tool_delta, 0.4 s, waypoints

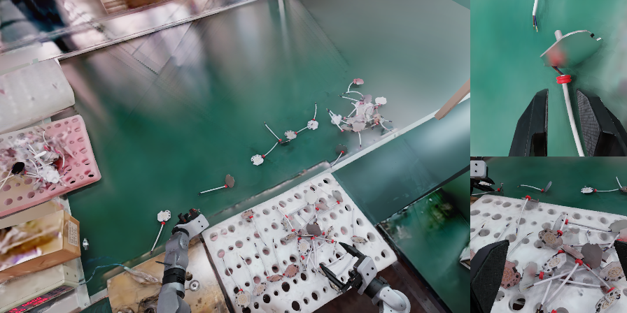R 274 775 160, -63 26 73, 75 0 66, 82. L -164 929 326, 4 65 75, 50 64 -58, 21. Camera 953, 0 84 54, 100 0 0

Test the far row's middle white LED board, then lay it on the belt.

R500500500 L501499500500500501501
